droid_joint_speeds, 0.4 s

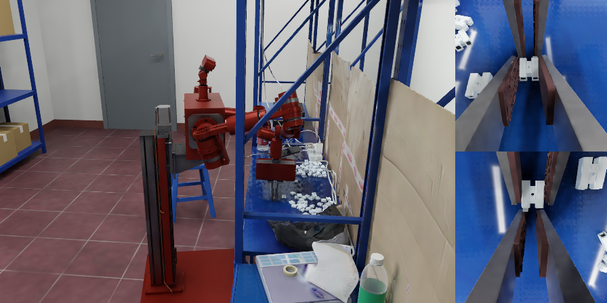R joints 17 75 -25 -103 103 67 2, 337 -235 13, -1 1 -100, 98 -20 -1, 8. L joints 3 106 14 -74 -111 27 26, 344 -202 17, -15 -77 -61, -98 19 0, 16. Torso joints 586. Base. Camera -23 -1785 804, 10 93 -34, 99 -10 0

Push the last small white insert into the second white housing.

[-0.01, 0.04, 0.01, 0.04, 0.01, 0.03, 0.01, 0.93, 0.00, 0.00, 0.00, 0.00, 0.00, 0.00, 0.00, 0.92, 0.000, 0.000, 0.000, 0.000]
